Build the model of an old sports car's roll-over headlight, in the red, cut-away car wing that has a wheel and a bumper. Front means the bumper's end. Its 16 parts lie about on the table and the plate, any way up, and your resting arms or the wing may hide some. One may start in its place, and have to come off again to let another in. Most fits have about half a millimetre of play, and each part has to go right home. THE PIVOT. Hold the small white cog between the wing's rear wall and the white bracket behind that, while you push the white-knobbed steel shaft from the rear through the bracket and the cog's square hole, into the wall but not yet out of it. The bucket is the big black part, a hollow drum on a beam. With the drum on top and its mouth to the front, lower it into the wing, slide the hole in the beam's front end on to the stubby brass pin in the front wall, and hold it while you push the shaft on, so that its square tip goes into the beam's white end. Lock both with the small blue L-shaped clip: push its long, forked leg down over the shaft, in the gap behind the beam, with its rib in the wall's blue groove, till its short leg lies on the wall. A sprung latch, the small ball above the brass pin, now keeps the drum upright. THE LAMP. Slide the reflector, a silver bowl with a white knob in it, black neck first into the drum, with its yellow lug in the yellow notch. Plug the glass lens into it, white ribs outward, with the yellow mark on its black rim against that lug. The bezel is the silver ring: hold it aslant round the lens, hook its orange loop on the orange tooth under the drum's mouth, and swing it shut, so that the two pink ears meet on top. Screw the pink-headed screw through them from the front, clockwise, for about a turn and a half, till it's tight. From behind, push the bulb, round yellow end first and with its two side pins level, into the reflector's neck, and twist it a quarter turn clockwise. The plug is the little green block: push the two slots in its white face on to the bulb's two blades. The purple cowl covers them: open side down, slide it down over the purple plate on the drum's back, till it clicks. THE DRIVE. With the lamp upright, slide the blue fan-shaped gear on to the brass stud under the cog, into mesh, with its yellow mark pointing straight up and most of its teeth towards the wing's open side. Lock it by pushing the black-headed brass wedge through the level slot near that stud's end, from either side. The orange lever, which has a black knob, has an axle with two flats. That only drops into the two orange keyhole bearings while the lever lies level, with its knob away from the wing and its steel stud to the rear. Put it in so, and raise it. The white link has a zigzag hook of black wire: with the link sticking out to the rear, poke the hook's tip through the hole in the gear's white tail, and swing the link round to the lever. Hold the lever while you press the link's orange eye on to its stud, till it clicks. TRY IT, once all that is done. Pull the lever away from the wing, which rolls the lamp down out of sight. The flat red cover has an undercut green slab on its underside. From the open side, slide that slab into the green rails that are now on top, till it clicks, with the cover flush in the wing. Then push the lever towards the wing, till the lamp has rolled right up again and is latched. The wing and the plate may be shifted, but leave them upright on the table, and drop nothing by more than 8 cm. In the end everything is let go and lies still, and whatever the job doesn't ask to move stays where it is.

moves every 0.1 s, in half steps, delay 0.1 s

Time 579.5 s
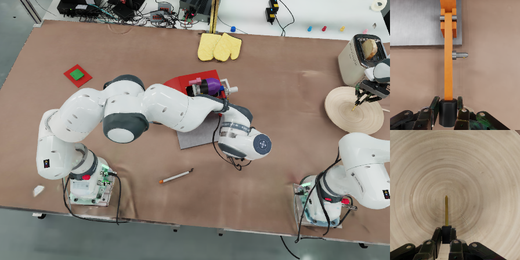C564 R730761423496599487425506565014e711636329 L561767351493597525597501522026e459646343

R491464489499498508490 L500520500
R491470489499496508490 L500514500
R491470489499496508490 L500508500
R491470491499496508490
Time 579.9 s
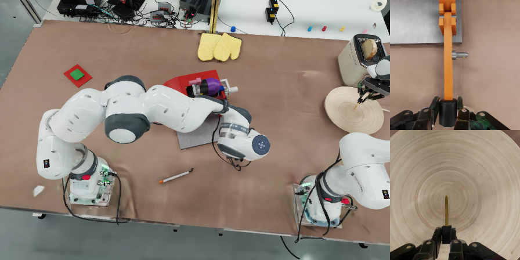C564 R730757423497599487425506566014e709634328 L561770351494597524598501522026e459647343

R491468491499496508490e504498480
R491472491499496508490e506500479
R491478491499496510490
R493486491499498508490
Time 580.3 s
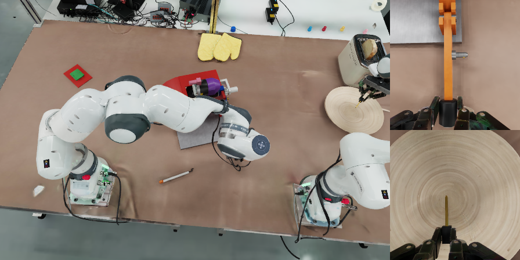C564 R729754422497599487425506565014e709633327 L561770351494597524598501522026e459647344

R493490493499498508490
R491492493499496508490
R491492495499496508490
R493492495499496508490
R493490495499498508490
R494490497499498508490
R494490497499498508490
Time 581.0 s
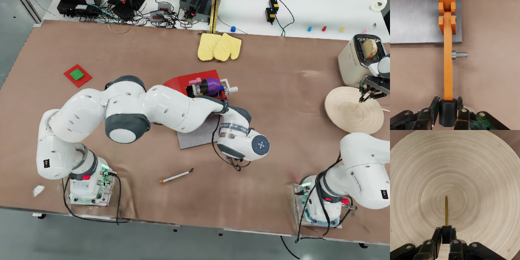C564 R729754422496599486425506565013e709633327 L561770351494597524598500522026e459647344

R494490497501498508490
R494490497501498508490
R494490497501498508490
R494490497501498508490
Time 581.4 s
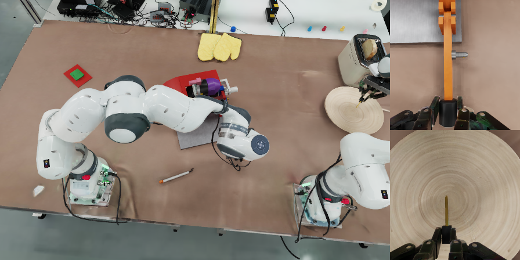C564 R729754422496599486425506566013e709633327 L561770351495597524598500522026e459647344

R494490497501496508490
R494492497499496508490
R494496499499498508490
R494500501501498506490
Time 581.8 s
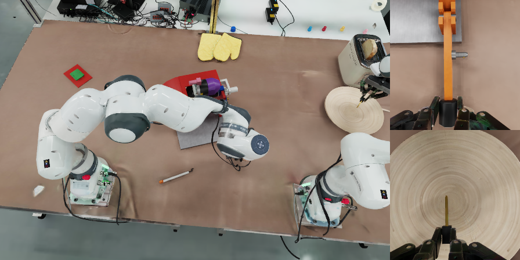C564 R729753421496599486424506565013e709633326 L561770351495597524598500522026e459647344

R494500503501498506490
R494500503501498506490
R494500503501498506490 L500490500494500499490
R494500503501498506490 L500484500488500497490
R494500503501498506490 L500472500477500494490
R494500503 L502462502469498493490
